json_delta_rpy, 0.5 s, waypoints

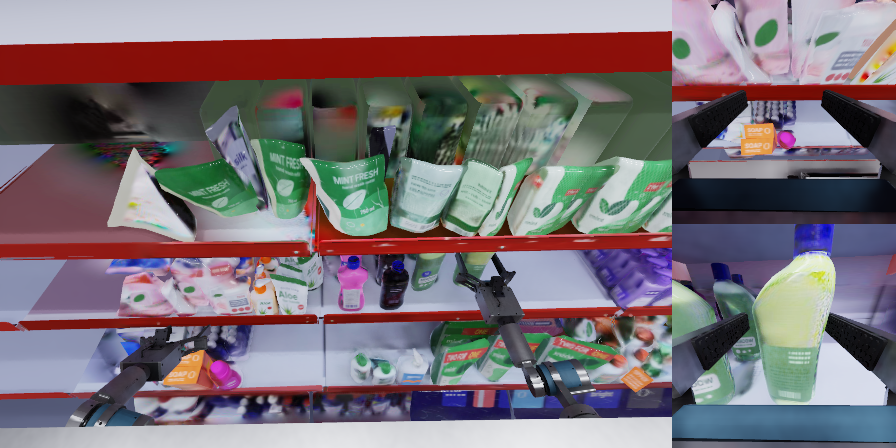R 641 -395 137, 100 3 0, 3 -100 -2, 92. L 456 386 67, 76 0 -65, 0 -100 0, 92. Base. Camera 49 -1 848, 71 0 -71, -1 -100 -1

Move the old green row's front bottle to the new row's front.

{"right": {"position": {"x": -62.3, "y": 1.3, "z": -1.9}, "rotation": {"roll": -1.7, "pitch": 8.3, "yaw": 0.0}, "grip": 1.00}, "left": {"position": {"x": -0.1, "y": 0.0, "z": -0.2}}, "base": {"forward": 0.0, "left": 0.0, "turn_left": 0.1}}
